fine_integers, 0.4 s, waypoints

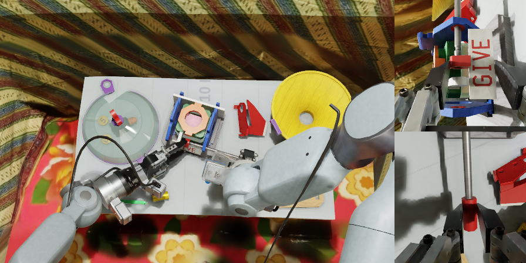R 394 -102 72, 41 -5 -91, 89 -21 41, 16. L 420 55 52, 60 -77 -22, -26 6 -96, 48. Camera 117 -5 1316, 27 2 -96, 7 -100 0
39422,-10172,7203,21995,17528,4267,1643,42027,5451,5187,-9029,20442,-17410,4824

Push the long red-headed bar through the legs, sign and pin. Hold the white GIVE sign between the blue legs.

39642,-9375,7158,21972,17529,4275,0,42019,5473,5181,-9024,20445,-17388,3304
